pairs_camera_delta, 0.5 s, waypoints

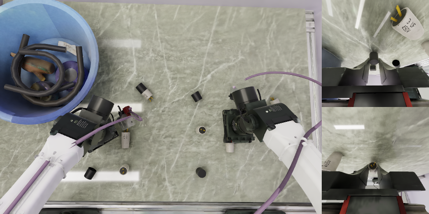R 231 106 674, -3 19 98, 100 1 3, 26. L -223 101 655, -10 13 99, 50 86 -7, 30. Camera 701, 3 -10 -99

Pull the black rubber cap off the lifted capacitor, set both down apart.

R: position x=-1 y=+6 z=+12 rotation rx=-1.8 ry=+0.4 rz=-0.9 grip=-26 | L: position x=-4 y=+6 z=+6 rotation rx=-1.3 ry=-1.3 rz=+0.3 grip=-30
